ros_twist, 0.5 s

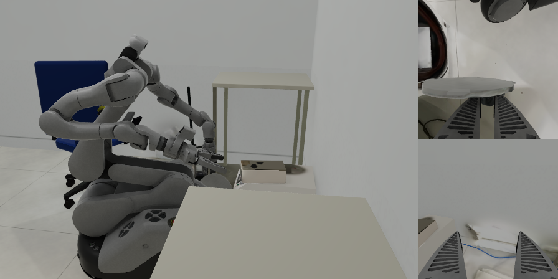R 344 -267 648, 93 1 -36, 1 -100 1, 119. L 322 489 215, 0 -12 -99, -96 29 -4, 28. Base. Camera 236 -1596 1238, 4 94 -34, 100 -4 0

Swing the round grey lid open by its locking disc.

right_twist: {linear: {x: 0.000, y: 0.000, z: -0.001}, angular: {x: 0.00, y: 0.00, z: 0.00}}
right_gripper: {position: 0.119}
left_twist: {linear: {x: 0.001, y: 0.003, z: 0.001}, angular: {x: 0.01, y: 0.00, z: 0.00}}
left_gripper: {position: 0.050}
cmd_vel: {linear: {x: 0.000, y: 0.000}, angular: {z: 0.000}}
